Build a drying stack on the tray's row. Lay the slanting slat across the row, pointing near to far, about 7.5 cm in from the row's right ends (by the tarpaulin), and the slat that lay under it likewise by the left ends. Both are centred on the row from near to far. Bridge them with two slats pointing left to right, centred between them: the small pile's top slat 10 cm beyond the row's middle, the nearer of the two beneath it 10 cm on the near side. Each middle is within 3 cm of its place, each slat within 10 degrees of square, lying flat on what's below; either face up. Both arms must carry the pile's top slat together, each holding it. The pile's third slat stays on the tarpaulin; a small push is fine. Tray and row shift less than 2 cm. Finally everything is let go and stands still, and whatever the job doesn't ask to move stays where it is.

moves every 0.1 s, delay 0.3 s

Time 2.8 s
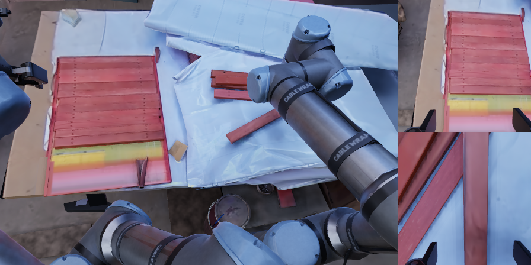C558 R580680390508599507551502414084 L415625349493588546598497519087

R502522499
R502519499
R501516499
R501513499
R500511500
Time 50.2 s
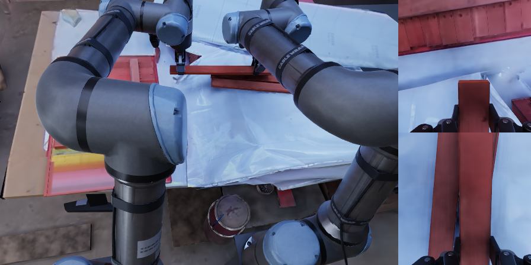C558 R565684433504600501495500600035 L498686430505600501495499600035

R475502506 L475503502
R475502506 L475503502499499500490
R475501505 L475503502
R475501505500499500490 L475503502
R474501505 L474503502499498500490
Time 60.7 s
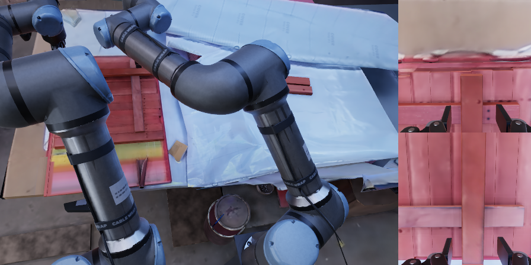C558 R457705455496600499482500598056 L390701443495600499482500598055

L500498501
hold
hold
hold
hold
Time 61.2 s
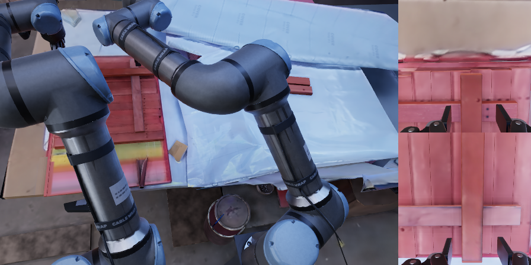C558 R457703455495600500482499598056 L390699443495600500482499598055

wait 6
L500499498
L498494495500502500500
L496485490501504499500
L493473484502508499500
L491460477503511498500
L489450470504514498500
L488440463504517498500
L487432455505520498500
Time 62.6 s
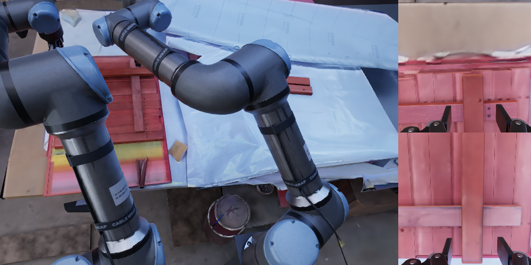C558 R457703455495600500482499598056 L389696441495600501485499599055

L488426448506523499500
L490421440507526500500
L493419434509528500500
L497418428509530501500
L501419423510531502500
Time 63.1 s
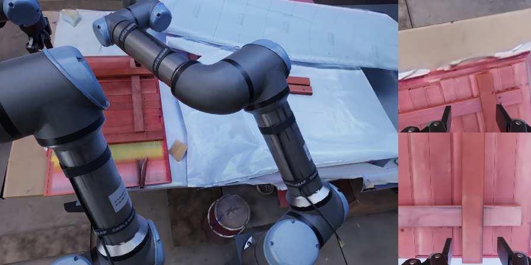C558 R457703455495600500482500598056 L385679430498600506503494600055

L506421419511533504500
L512424416511533505500
L517429414511534506500
L522435414511534508500
L527442415511534509500
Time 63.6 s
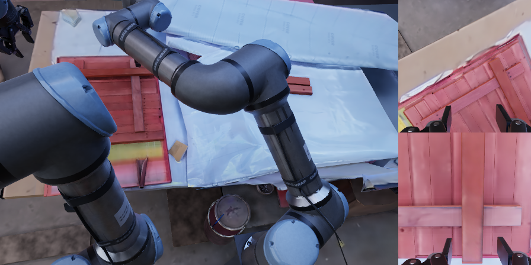C558 R457703455495600500482500598056 L385654408500599516534485593055

L531449417512534510500
L535456421511534512500
L538464425511533513500
L539471430510531513500
L540477436510530514500
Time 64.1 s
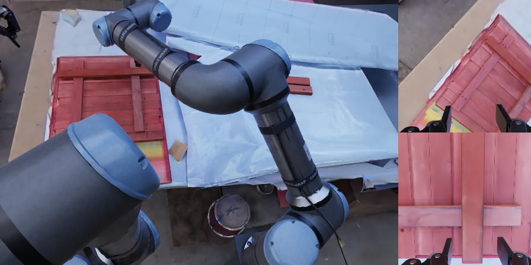C558 R457703455495600500482500598056 L392633381500596529568479570055

L539483442509528514500
L538488449508526514500
L536493455507524513500
L533496461506521512500
L529499468505518511500
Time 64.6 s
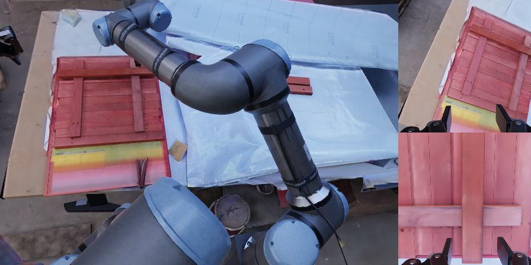C558 R457703455495600500482500598056 L402626363497592538587484546055

L525501474504515510500
L520502480503512508500
L515502486503509506500
L510501491502506504500
L506501495501503502500
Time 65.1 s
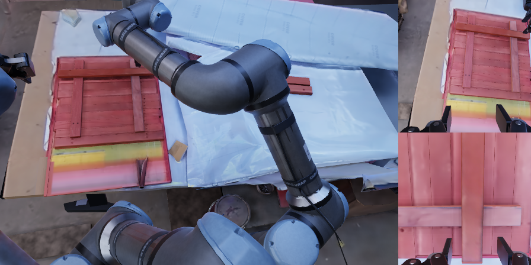C558 R457703455495600500482499598056 L412624351494589545597494524055

L503500497
L502500499
hold
hold
hold
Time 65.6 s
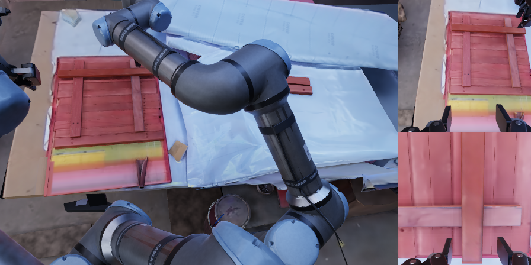C558 R457703455495600500482499598056 L415624349493588546598497520055

R506497501
R524491503500502499500
R552483505500504499500
R585473504501506498500
R619465500501507497500
R601471498501506498500
R622468490501507497500
R639466479501508497500
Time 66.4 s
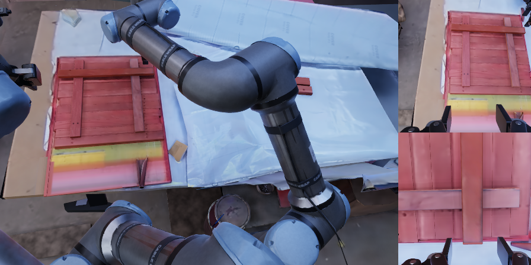C558 R467700456496600500484499599056 L415624349494588546598497519055

R615473480500507498500
R633472467500508497500
R599481472500506498500
R616481458500507497500
R629482445500508497500
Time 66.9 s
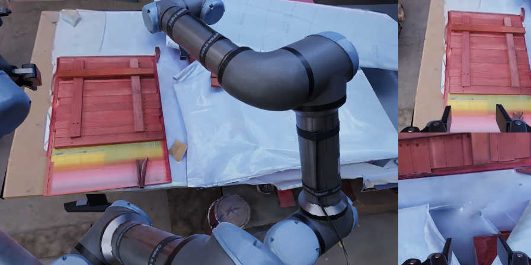C558 R507689453499600501492499600056 L415625349494588546598497520055

R606486452500507497500
R613488440500508497500
R610492433500508497500
R585495445500506498500
R581497442500506498500
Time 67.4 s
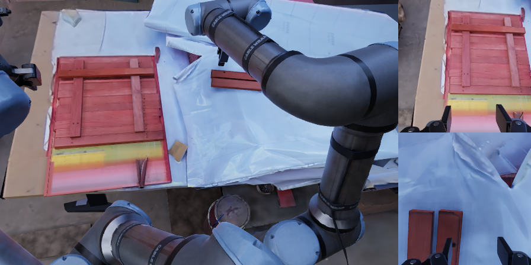C558 R542683441502600501500499600056 L415625349494588546598497520055

R569500447499505498500
R556501455499504498500
R539501468499503499500
R524501480
R513501489
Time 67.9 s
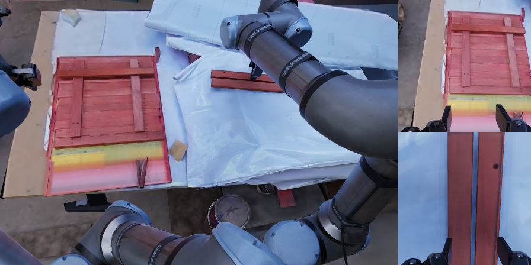C558 R565682426504600501506499600056 L415625349494588546598497520055

R506501494
R503501497
R501501498
hold
hold
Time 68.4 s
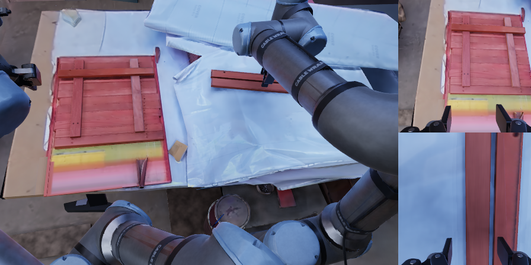C558 R573682419504600500508499600056 L415625349494588546598497520055

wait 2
R499506501
R499512501
R499518501
R499523500
R499525500
R499525500
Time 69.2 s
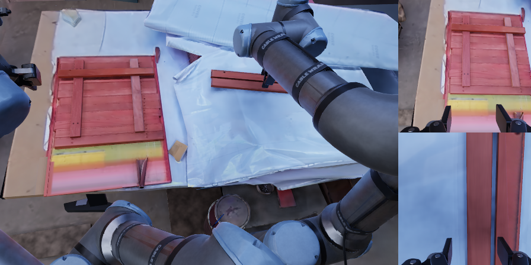C558 R573683419504600501508499600056 L415624349494588546598497520055

R499521500
R499517500
R499513500
R499510500
R499508500
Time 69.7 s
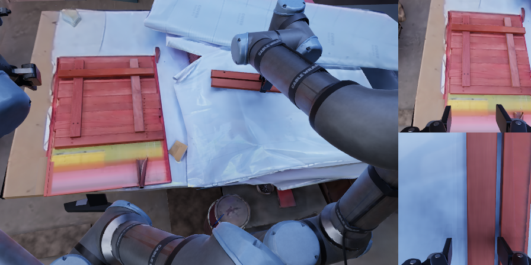C558 R573690419504600501508499600056 L415624349493588546598497520055

R499506500
R499506497
R499505496
R499504496500500500460
R500503497500500500460
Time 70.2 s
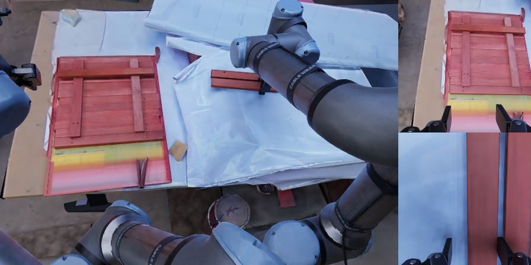C558 R573692419504600501508499600056 L415624349493588546598497520055

R500501498500500500460
hold
R500500499500500500460
R500500499500500500465
R499500500500500500465
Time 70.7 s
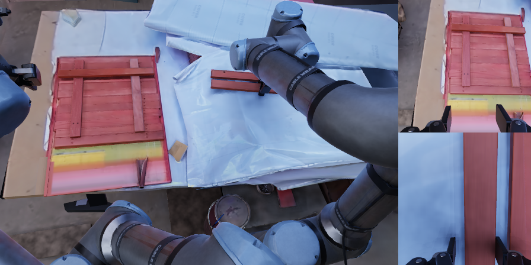C558 R573693418504600500508499600036 L415624349494588546598497520055

R499500500500500500465
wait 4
R500494500
R500488500
R500482500
R500477501
R500475501
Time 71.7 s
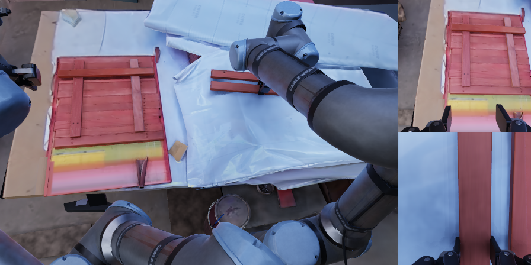C558 R573693418504600500508500600036 L415624349494588546598497520055

R500474501
R500476501
R500482501
R500488501
R500493501
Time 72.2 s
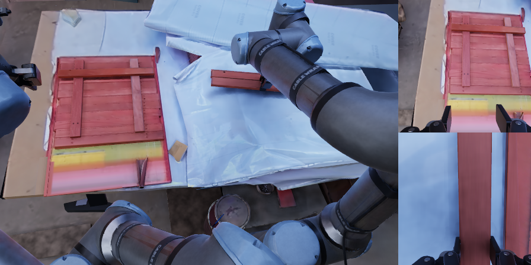C558 R573686418504600500508499600036 L415624349494588546598497520055

R500496500
R500497500
hold
hold
hold
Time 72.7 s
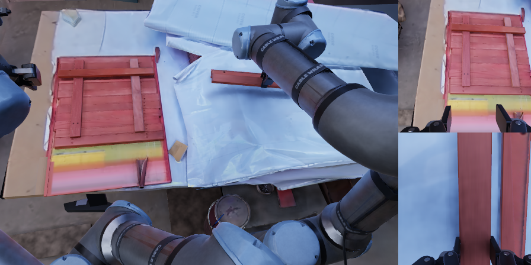C558 R573683418504600500508499600036 L415624349494588546598497520055

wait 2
R491501504
R463502513500498501490
R421502525501495501490
R370504533501492502490
R384504528501493502490
R345506524500492503490
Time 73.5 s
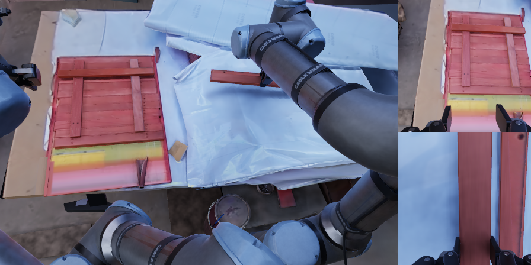C558 R570683419504600501507499600036 L415624349494588546598497520055

R380505514500494502490
R340508505500492503490
R375507500500493502490
R334511486499491503490
R371509485499493502490
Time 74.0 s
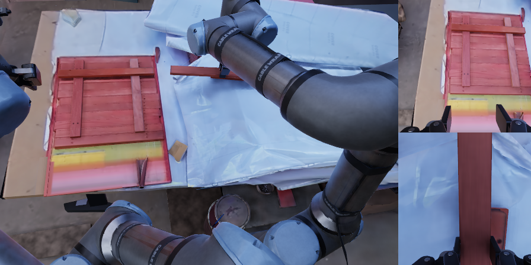C558 R529684427501600502499498600036 L415624349494588546598497520055

R337513467499492503490
R375510470499494502490
R350514452499492503490
R387511460499494502490
R372513446499493502490
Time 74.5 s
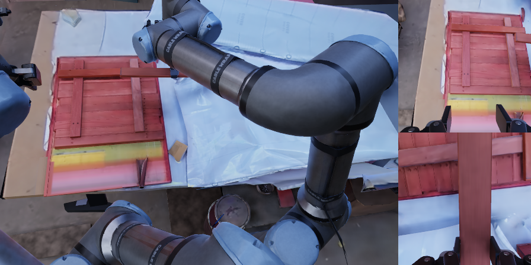C558 R489686424499600502492498600036 L415624349494588546598497520055

R406511457499495502490
R404512450499495502490
R421510456499496501490
R442508467499497501490
R462506478
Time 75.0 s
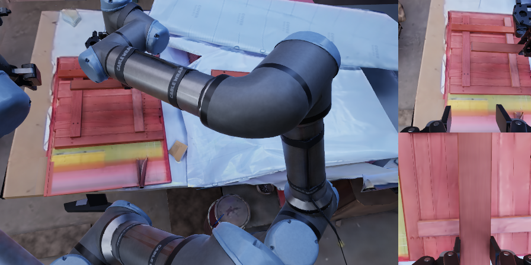C558 R452689410496600501485499599036 L415624349494588546598497520055

R480504487
R490503494
R496503497
R498502499
hold
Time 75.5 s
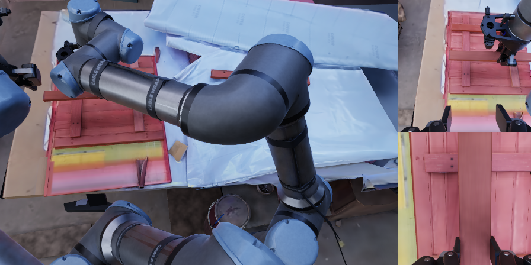C558 R436690401495600500482499598036 L415624349494588546598497520055

hold
hold
R502500501
R502500501
hold
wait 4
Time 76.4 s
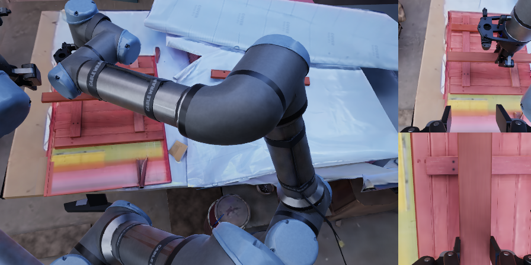C558 R435691400495600500482499598036 L415624349494588546598497520055

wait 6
R499506500
R499512500
R500518500
R500523499
R500526499
R500527499
R500528499
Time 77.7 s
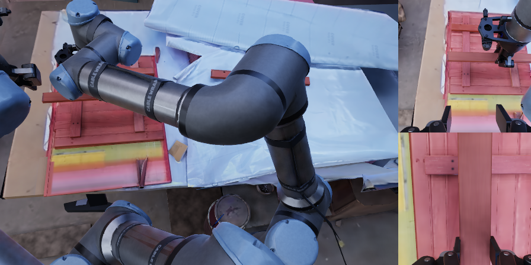C558 R435693401495600500482499598036 L415624349494588546598497520055

R500528499
R500528499
R500528500
R500528500
R500528500
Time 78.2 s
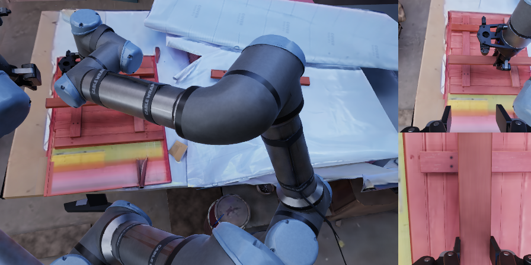C558 R435700401495600500482499598036 L415624349494588546598497520055

R500528499
R501528499
R501528499
R501528499
R500525499
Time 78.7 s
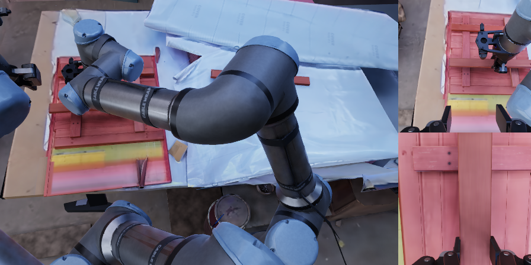C558 R435708401495600500482499598036 L415624349494588546598497520055

R500521500
R500517500
R500514500
R500511499500500499521
R501509499500500499521
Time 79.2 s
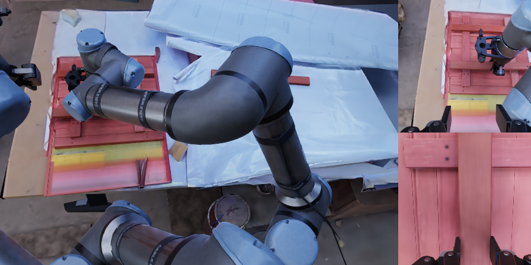C558 R435714401495600500482499598036 L415624349494588546598497520055

R501507499500500499521
R500505499500500500521
R500498499499500500521
R500492499499500500507
R500486499
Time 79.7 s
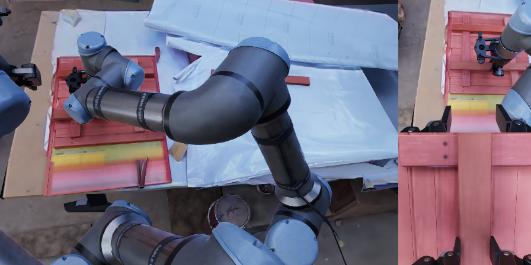C558 R435716401495600500482499598042 L415624349494588546598497520055

R500480500
R499475501
R500479501
R500479501
R500478501
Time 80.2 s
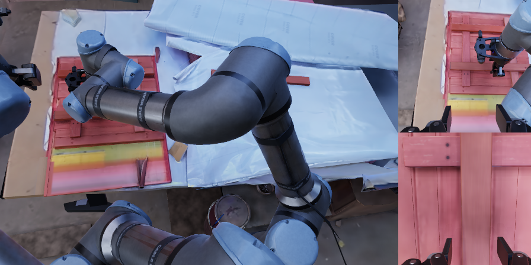C558 R435713400495600499482500598056 L415624349494588546598497520055

R500476501
R500475501
R500474501
R500479501
R500485501
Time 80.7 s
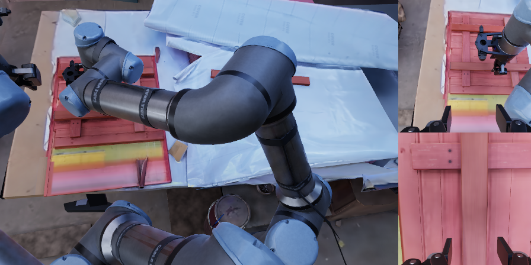C558 R435708400495600499482500598056 L415624349494588546598497520055

R500490501
R500494501
R500496501
R499497500
R499499500
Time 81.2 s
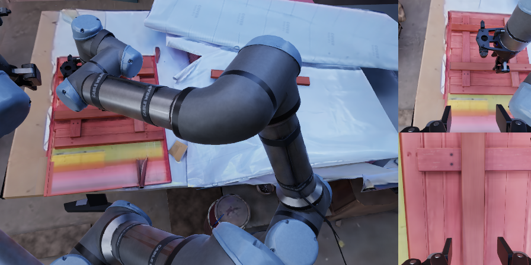C558 R435703400495600499482500598056 L415624349494588546598497520055

hold
hold
hold
hold
hold
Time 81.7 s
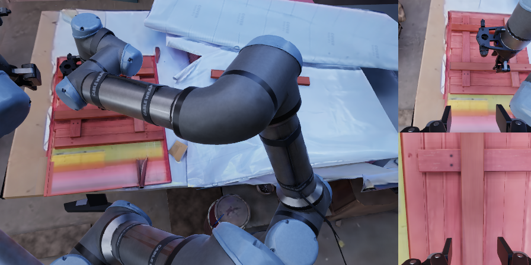C558 R435702400495600499482500598056 L415624349494588546598497520055

hold
hold
hold
hold
hold
